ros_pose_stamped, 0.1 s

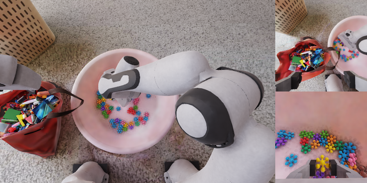R 402 129 38, -34 42 -84, 77 64 1, 24. L 330 341 442, -1 2 -100, -1 -100 -2, 77. Camera 190 -10 871, 27 -1 -96, -2 -100 0
right_pose: {position: {x: 0.4018, y: 0.1289, z: 0.0376}, orientation: {x: -0.404, y: -0.870, z: -0.126, w: 0.254}}
right_gripper: {position: 0.0236}
left_pose: {position: {x: 0.3295, y: 0.3408, z: 0.4416}, orientation: {x: -1.000, y: 0.007, z: 0.003, w: 0.010}}
left_gripper: {position: 0.0774}

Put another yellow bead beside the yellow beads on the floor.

right_pose: {position: {x: 0.3801, y: 0.0523, z: 0.1051}, orientation: {x: -0.464, y: -0.867, z: -0.089, w: 0.160}}
right_gripper: {position: 0.0190}
left_pose: {position: {x: 0.3294, y: 0.3409, z: 0.4416}, orientation: {x: -1.000, y: 0.007, z: 0.003, w: 0.010}}
